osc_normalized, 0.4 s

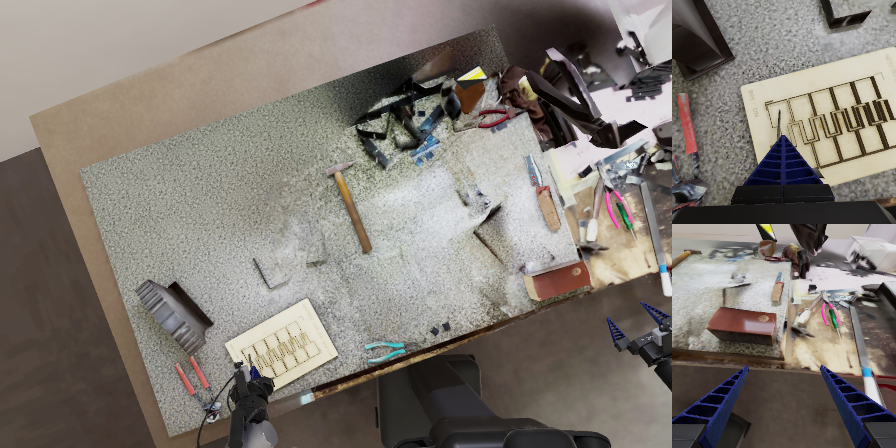R 339 -424 126, 75 29 -59, 38 -92 3, 103. L 204 653 46, 48 11 -87, 22 -98 0, 1. Camera 568 389 1479, 4 0 -100, -4 -100 0

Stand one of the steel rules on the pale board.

[0.000, 0.000, 0.000, 0.000, 0.000, 0.000, -1.00, 0.002, 0.001, -0.051, 0.000, 0.000, 0.000, 1.00]
